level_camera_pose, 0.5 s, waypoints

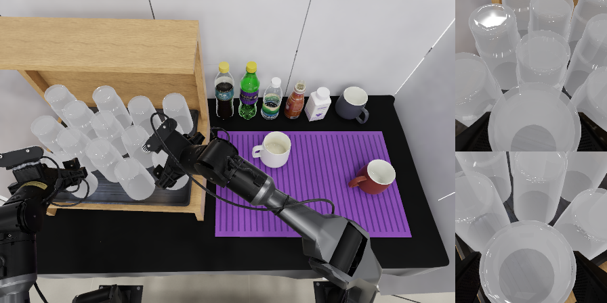R -143 602 295, -57 73 37, 54 0 84, 66. L -380 592 272, -19 65 73, 97 0 25, 60. Camera 865, -1 89 46, 100 1 0
R464650324443573537554500584066 L405648318481565573597500525060

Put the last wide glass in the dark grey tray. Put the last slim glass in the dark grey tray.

R463656324444574537555500584025 L404652319482565574597500524019
